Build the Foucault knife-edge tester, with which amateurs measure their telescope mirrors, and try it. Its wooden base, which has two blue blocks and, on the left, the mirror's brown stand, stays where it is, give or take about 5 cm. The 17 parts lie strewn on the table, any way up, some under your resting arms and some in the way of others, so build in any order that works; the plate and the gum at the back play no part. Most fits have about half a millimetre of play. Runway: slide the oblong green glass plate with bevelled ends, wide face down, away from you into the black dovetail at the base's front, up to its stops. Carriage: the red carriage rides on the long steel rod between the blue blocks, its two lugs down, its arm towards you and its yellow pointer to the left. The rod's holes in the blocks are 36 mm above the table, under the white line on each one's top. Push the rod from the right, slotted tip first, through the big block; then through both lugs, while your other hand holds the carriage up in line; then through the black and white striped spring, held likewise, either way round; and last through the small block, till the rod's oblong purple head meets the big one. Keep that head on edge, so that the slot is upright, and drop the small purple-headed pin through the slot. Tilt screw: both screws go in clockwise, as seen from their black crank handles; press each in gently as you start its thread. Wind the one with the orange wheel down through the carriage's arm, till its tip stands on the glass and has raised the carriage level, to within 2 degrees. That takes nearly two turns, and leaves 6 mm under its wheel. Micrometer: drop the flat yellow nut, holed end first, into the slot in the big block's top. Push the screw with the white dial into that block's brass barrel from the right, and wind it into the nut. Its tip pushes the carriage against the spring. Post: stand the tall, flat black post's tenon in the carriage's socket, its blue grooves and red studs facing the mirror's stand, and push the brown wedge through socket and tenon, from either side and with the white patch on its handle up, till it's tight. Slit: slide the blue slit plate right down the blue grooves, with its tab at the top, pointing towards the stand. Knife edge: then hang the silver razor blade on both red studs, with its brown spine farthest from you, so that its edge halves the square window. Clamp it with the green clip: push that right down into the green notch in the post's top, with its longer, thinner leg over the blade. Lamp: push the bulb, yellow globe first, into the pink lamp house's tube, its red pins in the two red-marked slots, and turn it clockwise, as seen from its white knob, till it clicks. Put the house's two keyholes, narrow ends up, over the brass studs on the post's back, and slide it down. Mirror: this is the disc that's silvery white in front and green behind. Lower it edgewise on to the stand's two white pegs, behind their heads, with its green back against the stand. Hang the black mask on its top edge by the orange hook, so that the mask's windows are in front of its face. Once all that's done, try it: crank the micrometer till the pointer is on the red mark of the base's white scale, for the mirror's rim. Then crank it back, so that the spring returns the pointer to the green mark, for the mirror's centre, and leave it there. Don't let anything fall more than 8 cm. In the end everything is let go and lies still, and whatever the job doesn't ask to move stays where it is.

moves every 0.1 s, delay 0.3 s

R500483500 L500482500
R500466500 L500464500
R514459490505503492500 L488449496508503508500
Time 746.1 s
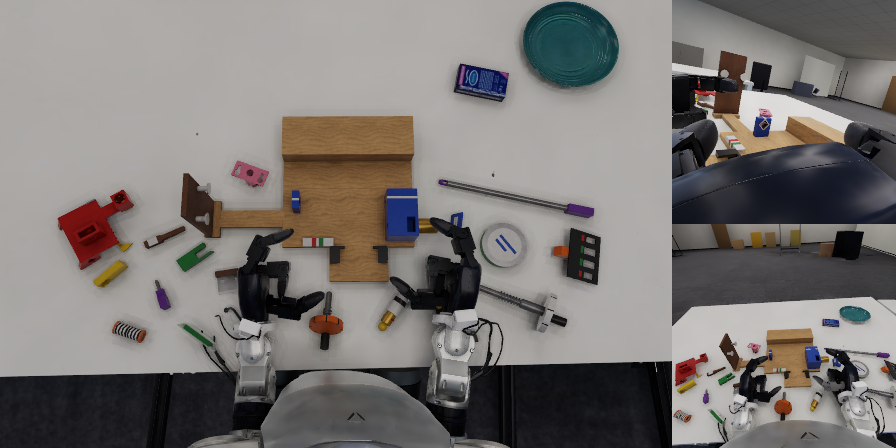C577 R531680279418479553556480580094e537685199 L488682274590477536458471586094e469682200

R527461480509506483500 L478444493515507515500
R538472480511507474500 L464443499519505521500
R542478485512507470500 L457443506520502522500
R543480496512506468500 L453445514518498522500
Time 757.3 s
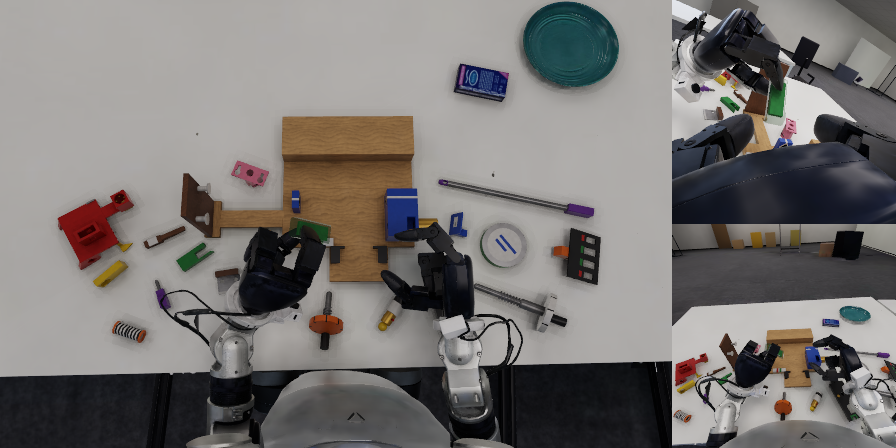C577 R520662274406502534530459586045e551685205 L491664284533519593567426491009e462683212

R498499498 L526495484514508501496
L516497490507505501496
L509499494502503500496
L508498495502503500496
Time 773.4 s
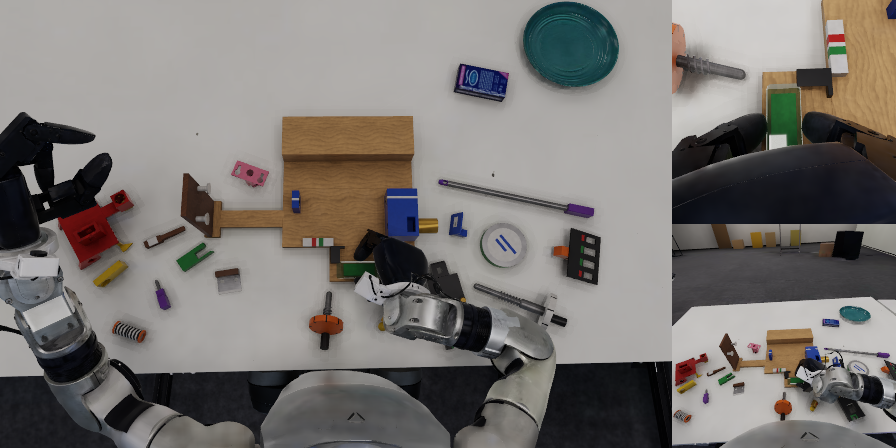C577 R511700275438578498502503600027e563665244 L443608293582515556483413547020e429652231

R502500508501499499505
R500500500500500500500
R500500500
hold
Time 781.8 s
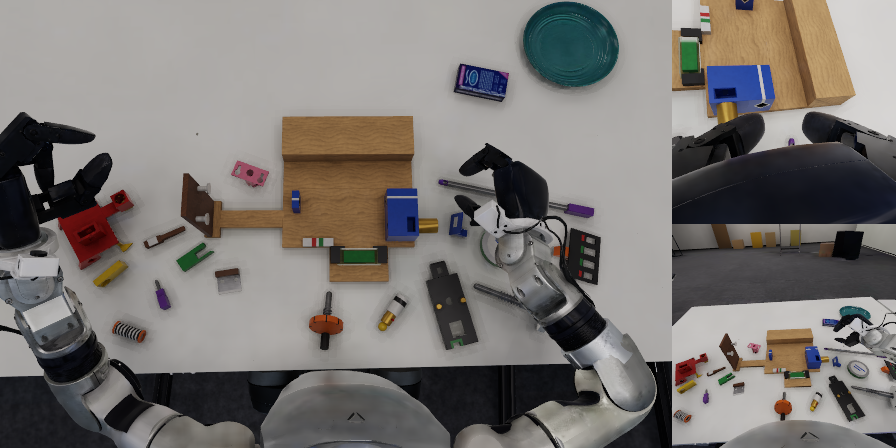C577 R551671303437572530517476595029e580644234 L443608293582515556483413547020e429652231

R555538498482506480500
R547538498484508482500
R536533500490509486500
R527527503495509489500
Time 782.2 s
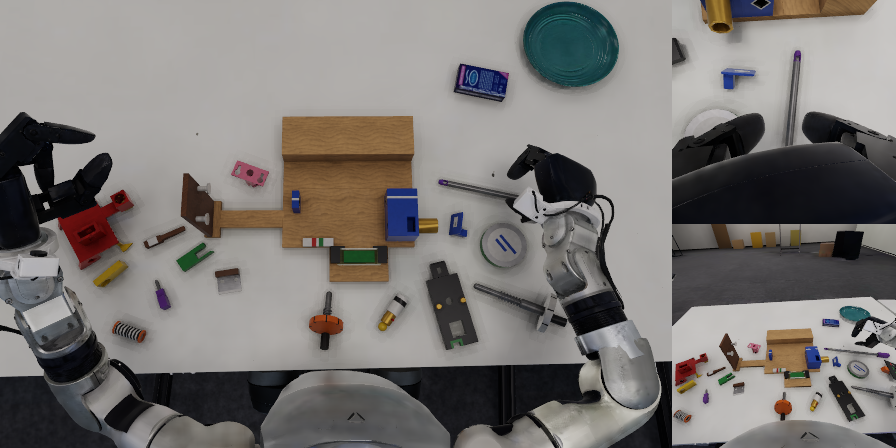C577 R572682303457589513513492599029e580643235 L443608293582515556483413547020e429652231

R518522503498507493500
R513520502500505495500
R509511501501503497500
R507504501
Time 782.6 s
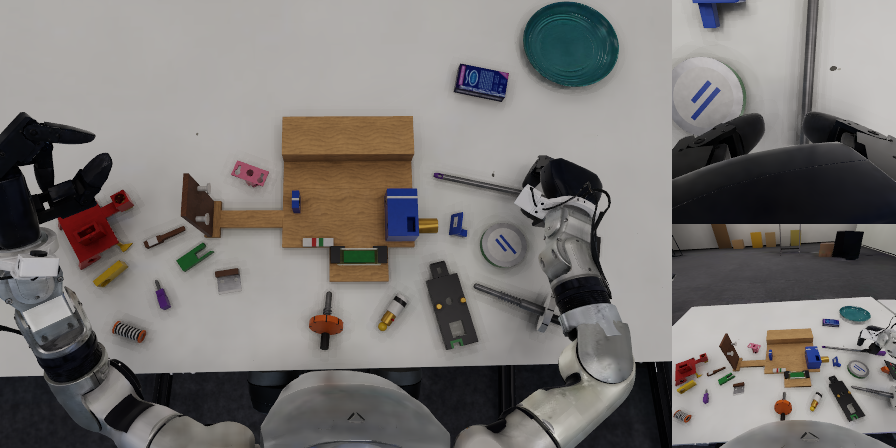C577 R581693303471596504519502598029e577646240 L443608293582515556483413547020e429652231

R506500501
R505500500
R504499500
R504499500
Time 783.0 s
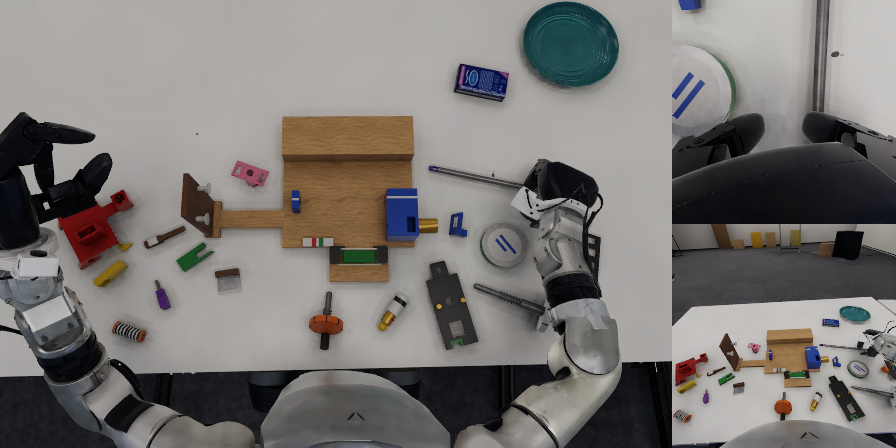C577 R583698304475597504521502598029e575649242 L443608293582515556483413547020e429652231

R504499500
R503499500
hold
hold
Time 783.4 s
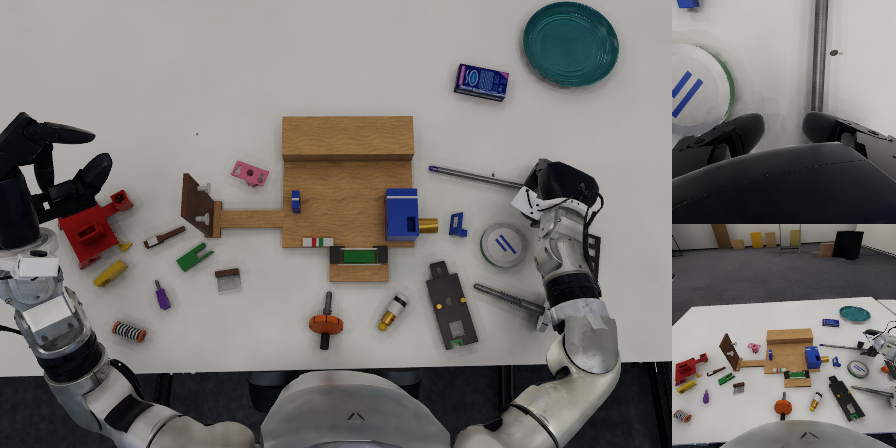C577 R583698304475597504522502598029e574649242 L443608293582515556483413547020e429652231

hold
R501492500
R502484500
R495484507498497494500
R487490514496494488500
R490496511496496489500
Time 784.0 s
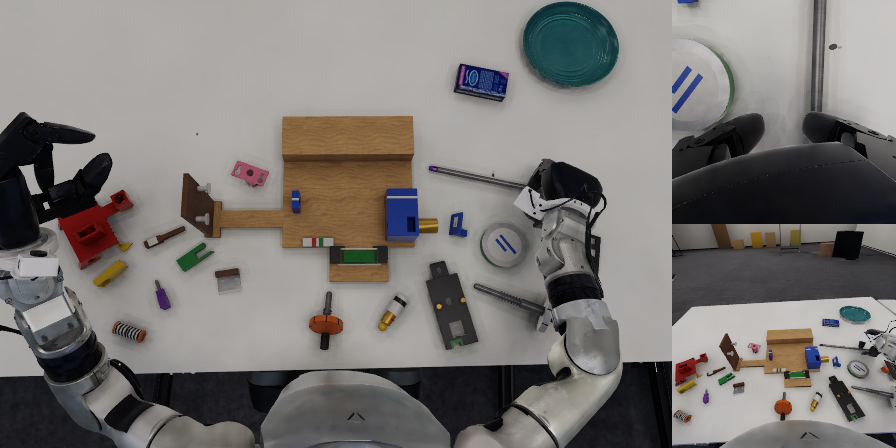C577 R585697304476597504523501597029e574649242 L443608293582515556483413547020e429652231

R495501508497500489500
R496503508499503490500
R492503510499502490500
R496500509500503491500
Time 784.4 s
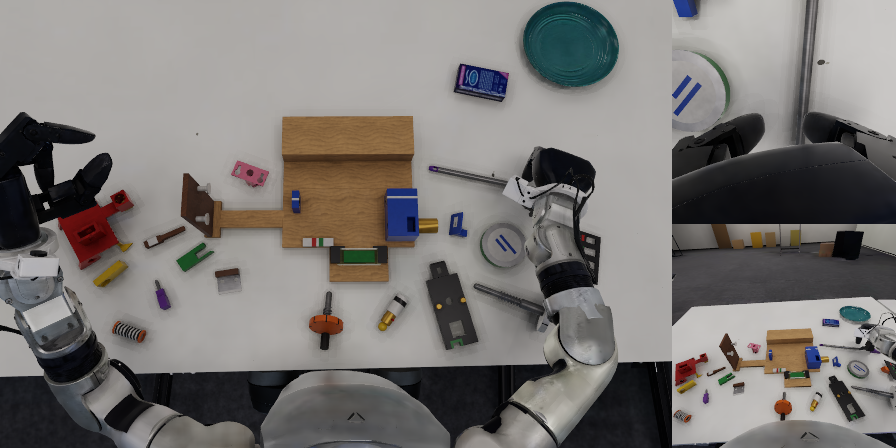C577 R581694307485599500518503598029e572647245 L443608293582515556483413547020e429652231

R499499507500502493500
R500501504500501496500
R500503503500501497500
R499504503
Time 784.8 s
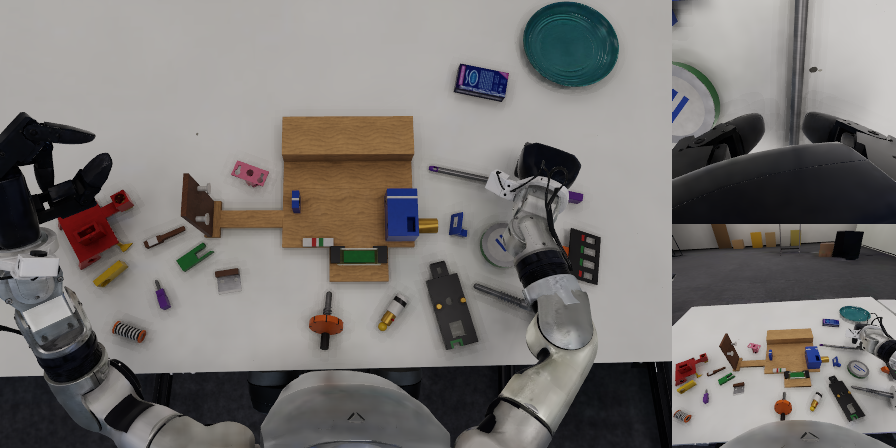C577 R579696310495600498521503598029e567648249 L443608293582515556483413547021e429652231

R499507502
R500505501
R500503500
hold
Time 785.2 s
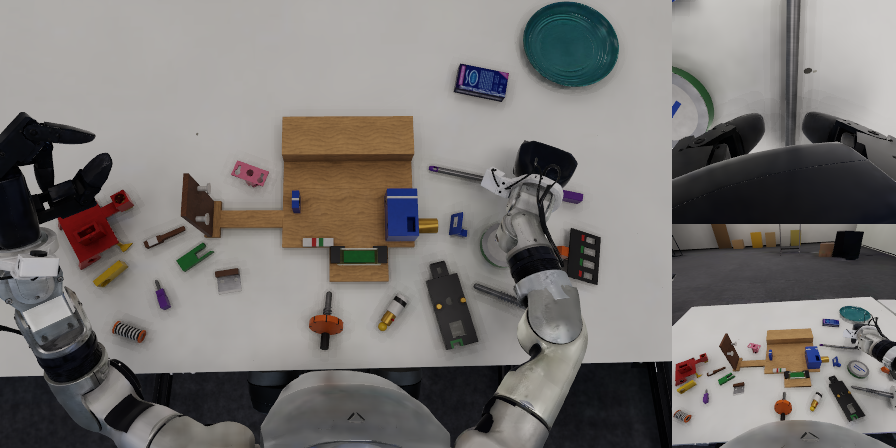C577 R579697311498600498523502597029e565649250 L443608293582515556483413547021e429652231

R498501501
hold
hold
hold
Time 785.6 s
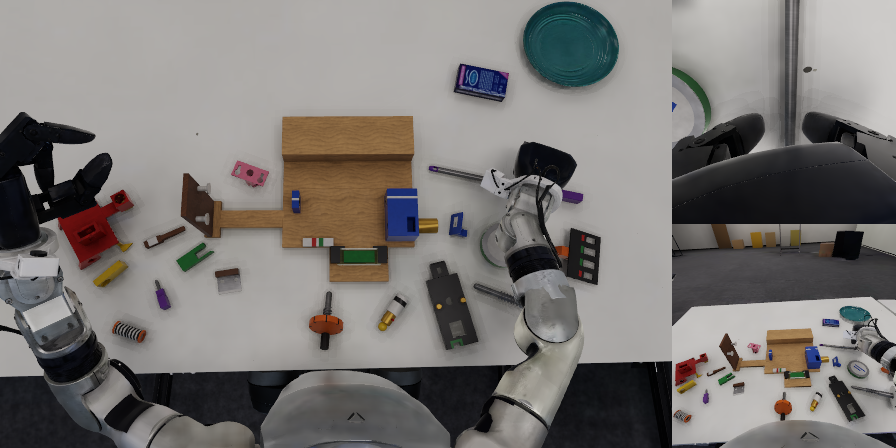C577 R579698311498600498523502597029e565650250 L443608293582515556483413547021e429652231

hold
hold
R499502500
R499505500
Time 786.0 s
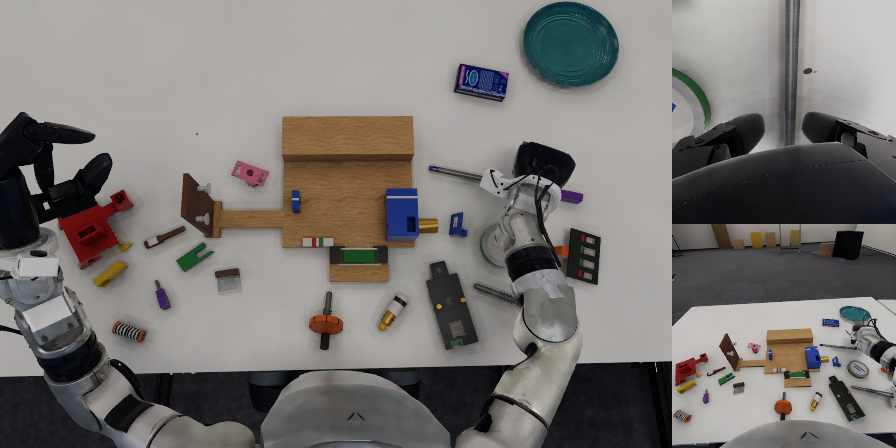C577 R579698311498600498522502597029e564650250 L443608293582515556483413547021e429652231

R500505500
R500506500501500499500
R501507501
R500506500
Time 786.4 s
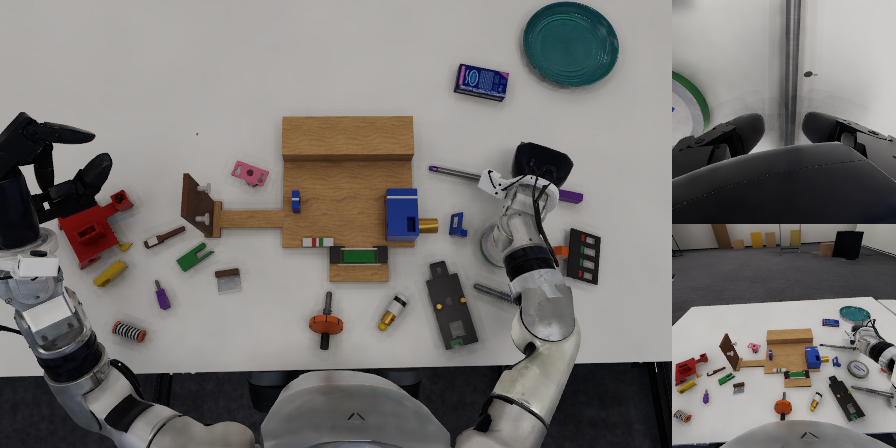C577 R578699311499600498522502598029e564651251 L443608293582515556483413547021e429652231

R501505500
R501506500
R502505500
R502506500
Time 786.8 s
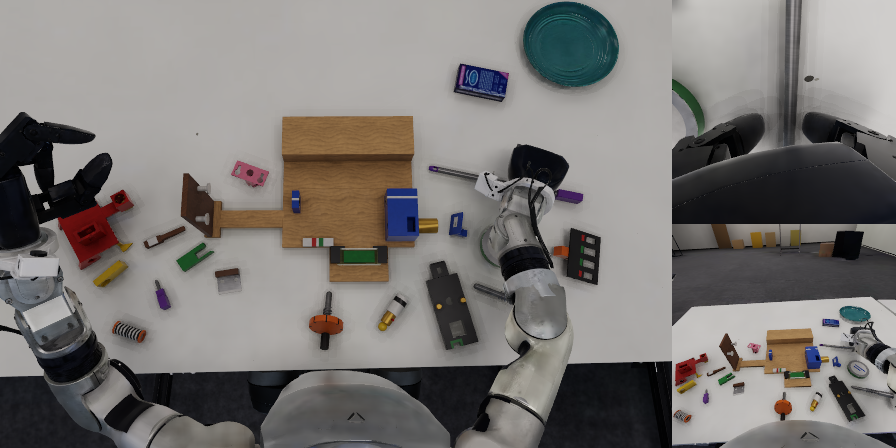C577 R578701311499600499521501598029e562652251 L443608293582515556483413547021e429652231

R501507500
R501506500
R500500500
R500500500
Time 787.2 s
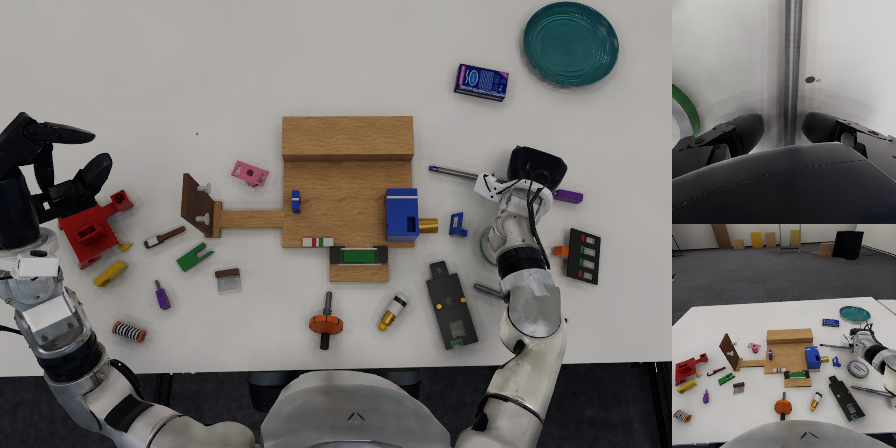C577 R578703311500600499521501598029e561654251 L443608293582515556483413547021e429652231

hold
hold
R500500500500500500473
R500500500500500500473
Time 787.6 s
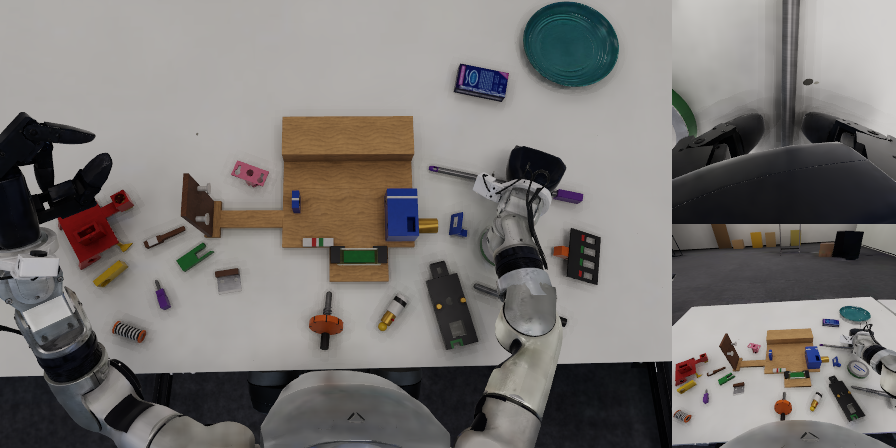C577 R578704312500600499522501598028e560654252 L443608293582515556483413547021e429652231

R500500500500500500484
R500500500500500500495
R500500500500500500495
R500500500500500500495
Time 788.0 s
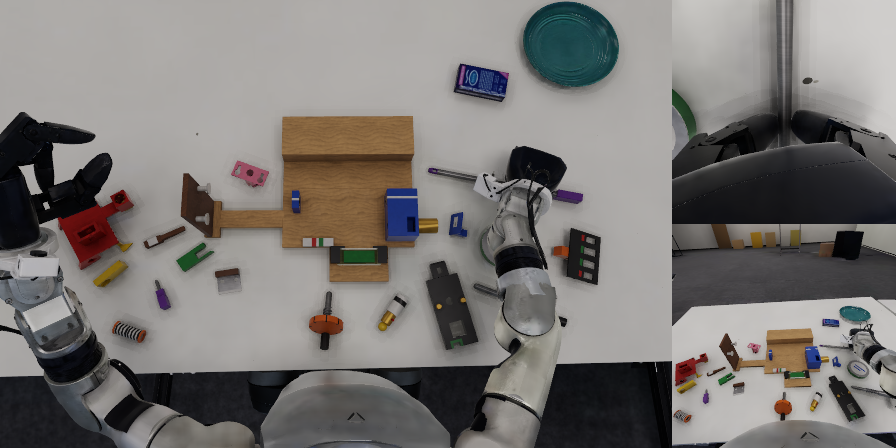C577 R578704312500600499522501598009e560654252 L443608293582515556483413547021e429652231

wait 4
R500492500
R500483500
R496480494499493503495
R493480490498487505495
R491488486499487504495
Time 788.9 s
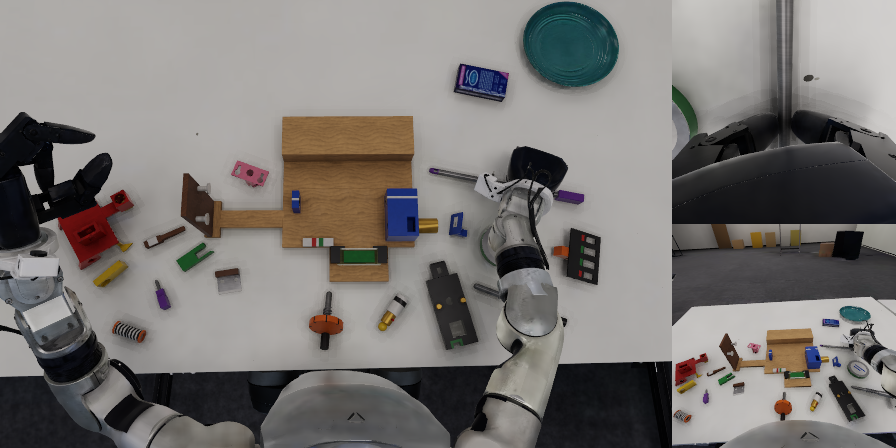C577 R579703311500600499522501598009e561653251 L443608293582515556483413547021e429652231

R486495489501488503495
R488498492502491501495
R493499492502493500495
R496499495502496500495
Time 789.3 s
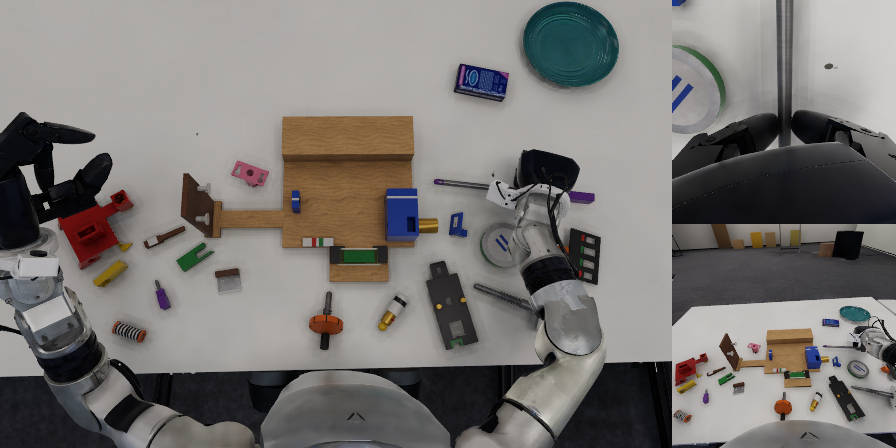C577 R579697307498600496511504599009e570648246 L443608293582515556483413547021e429652231

R495498497503497499495
R493498498503498499495
R493497498503499498495
R495497499
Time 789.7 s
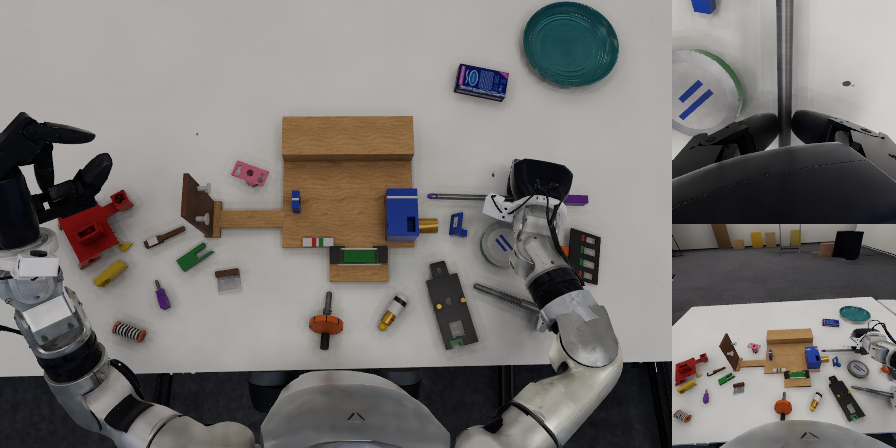C577 R577697304498600497503503600009e574647243 L443608293582515556483413547021e429652231

R498497500
R500497501
R501497502
R501497502
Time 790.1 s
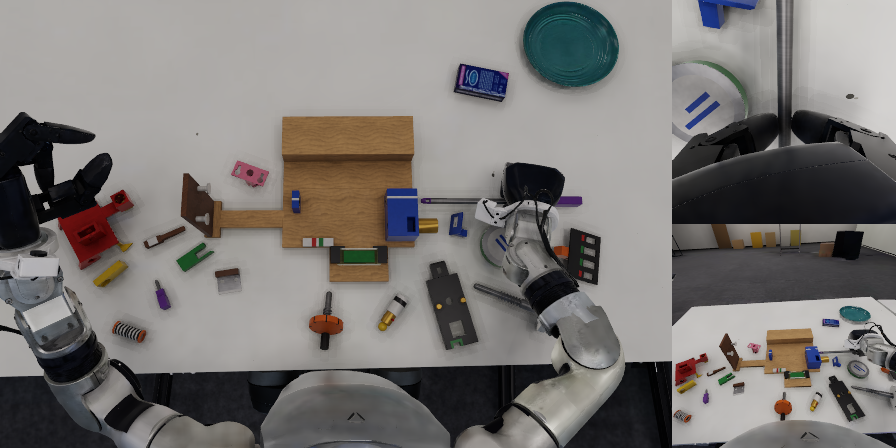C577 R574697303499600498502502600009e574647243 L443608293582515556483413547021e429652231

R501497502
R500497502
R500497502
R500498501
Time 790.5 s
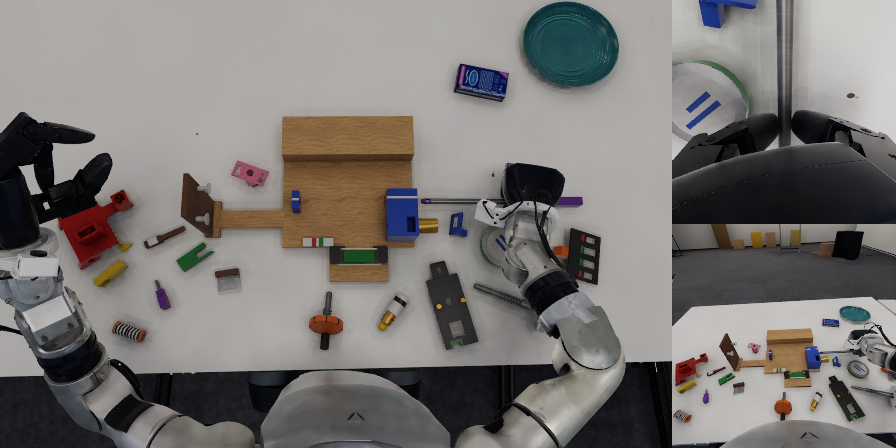C577 R574697303500600499502501600009e574647243 L443608293582515556483413547021e429652231

hold
hold
hold
R499500500
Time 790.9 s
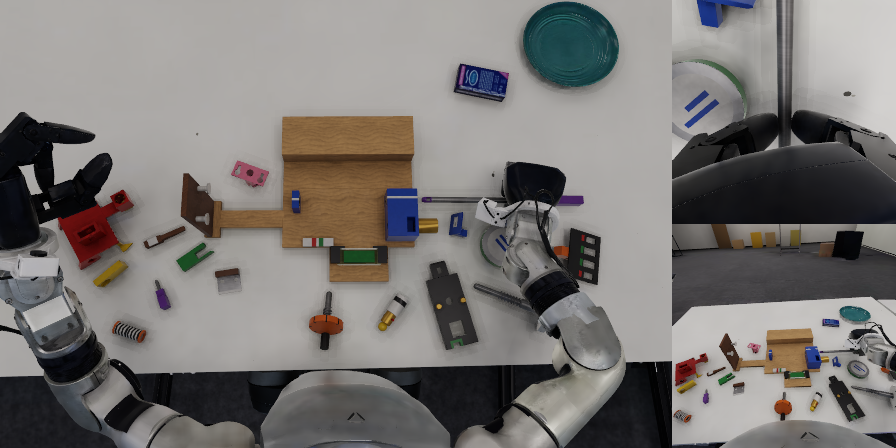C577 R574697303500600500502500600009e574647243 L443608293582515556483413547021e429652231

R498500500
R496500500
R495500501
R494500501
R494500501
R494500501
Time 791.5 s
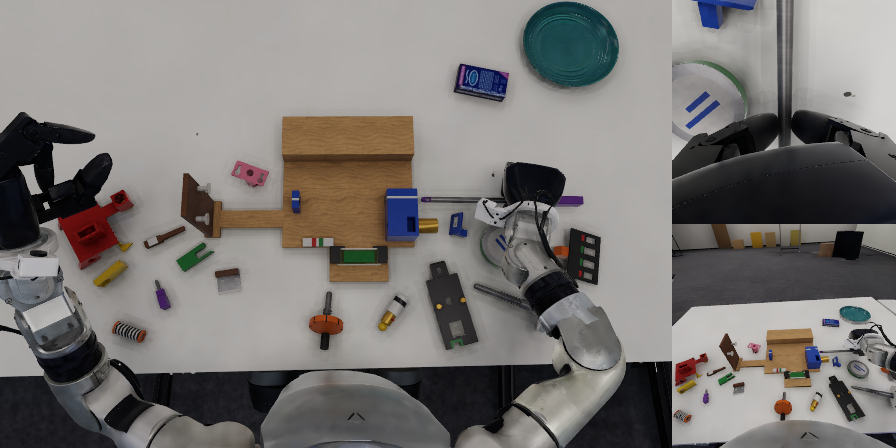C577 R574697303500600500503500600009e574647243 L443608293582515556483413547021e429652231

R493500501
R493499501
R493499501
R493499501
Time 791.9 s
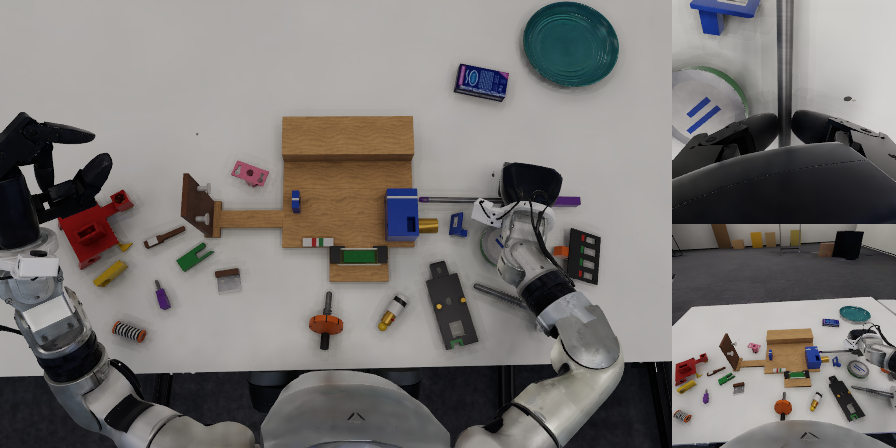C577 R573697303500600500503500600009e574647243 L443608293582515556483413547021e429652231

R493499502
R494499502
R493498502
R491498502
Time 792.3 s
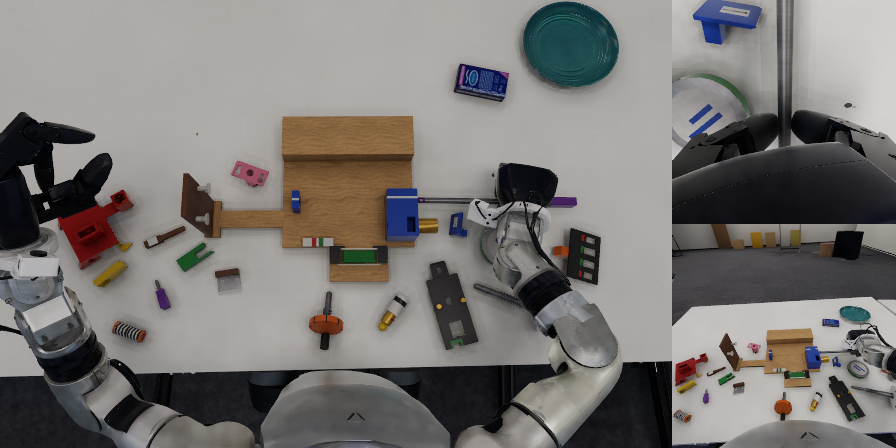C577 R571697303500600500503500600009e574647243 L443608293582515556483413547021e429652231

R490498502
R487499502
R485499502500497502495
R500500500500500500495
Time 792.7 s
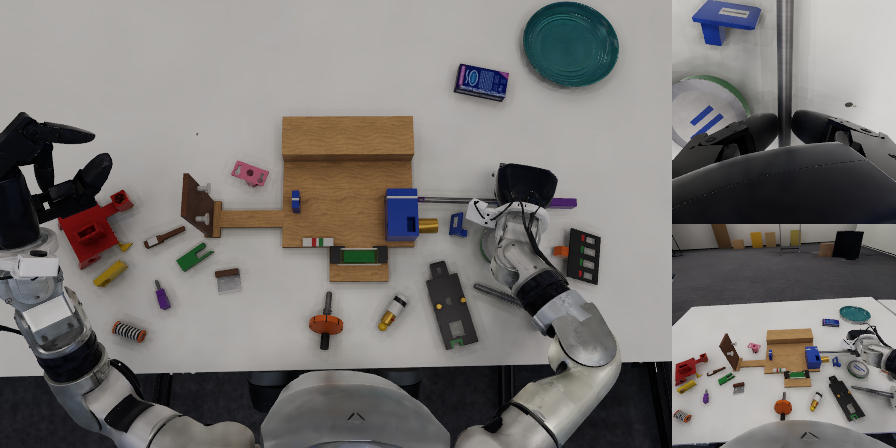C577 R571697303501600500505500600009e574647243 L443608293582515556483413547021e429652231

hold
hold
hold
R497500500
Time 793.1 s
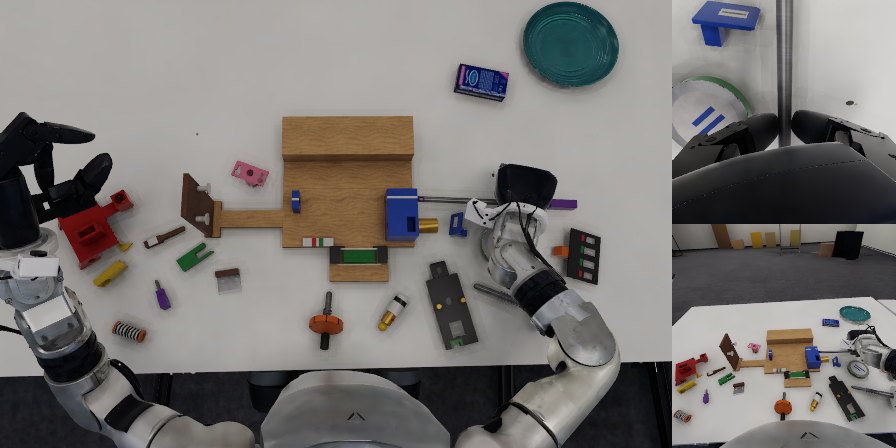C577 R571697302502600500506500600009e573647244 L443608293582515556483413547021e429652231

R499500500
R500500500
hold
hold
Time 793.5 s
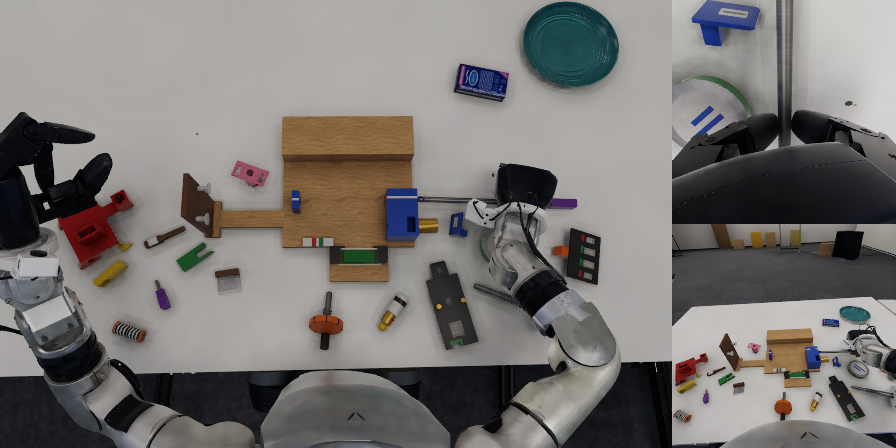C577 R571697303502600500505500600009e573647243 L443608293582515556483413547021e429652231

hold
hold
R501498501500499501495
R502496501500497501495
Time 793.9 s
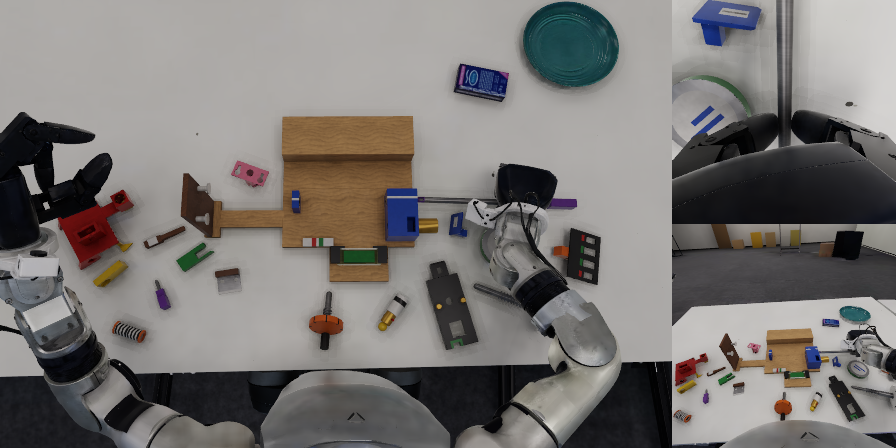C577 R571697302501600500505500600009e574647243 L443608293582515556483413547021e429652231

R501497501
hold
hold
hold
hold
